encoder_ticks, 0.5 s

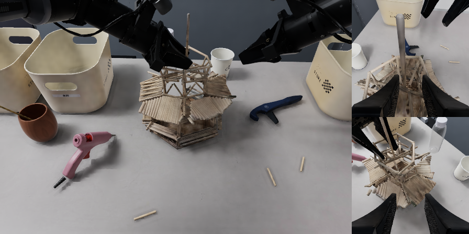R joints 10 93 -73 48 52 -72, 389 -144 235, 40 60 -69, 80 -60 -6, 40. L joints -28 119 -98 -59 59 87, 417 -13 204, 14 -83 -55, -99 -15 -2, 30. Camera -18 -2 463, 71 0 -71, 2 -100 1
2165,3110,1222,2600,2643,1233,40,1729,3399,933,1379,2720,3036,30

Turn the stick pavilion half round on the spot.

2219,3230,1101,2710,2711,1064,40,1780,3221,1113,1442,2655,2943,30
